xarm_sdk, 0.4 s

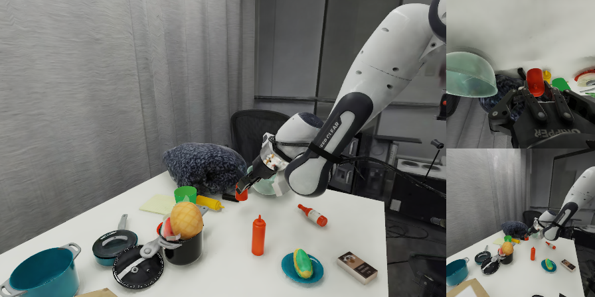R 712 -214 90, 61 -12 -78, 19 98 0, 40. Camera 368 447 487, 51 -80 -32, -84 -54 -1
arm.set_servo_cartesian([712.2, -214.3, 90.4, 179.8, 38.7, 168.8])
arm.set_gripper_position(391)

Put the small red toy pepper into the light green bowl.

arm.set_servo_cartesian([705.4, -308.4, 161.7, 175.2, 25.5, 133.4])
arm.set_gripper_position(6)
